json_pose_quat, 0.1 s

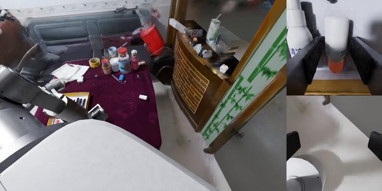R 361 -369 52, 43 1 -90, -2 -100 -1, 94. L 155 750 24, 0 0 -100, 63 -77 0, 37. Base. Head 34 49. Camera 50 36 870, 54 38 -75, 57 -82 -1
{"right": {"position": [0.361, -0.369, 0.052], "rotation": [0.005, -0.975, 0.010, -0.221], "gripper": 0.094}, "left": {"position": [0.155, 0.750, 0.024], "rotation": [0.001, -0.941, -0.337, -0.002], "gripper": 0.037}, "base": [0.000, 0.000, 0.000], "head": [0.601, 0.848]}

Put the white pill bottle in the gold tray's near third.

{"right": {"position": [0.361, -0.370, 0.052]}, "left": {"position": [0.155, 0.749, 0.032], "rotation": [0.001, -0.941, -0.339, -0.002], "gripper": 0.041}, "head": [0.600, 0.848]}
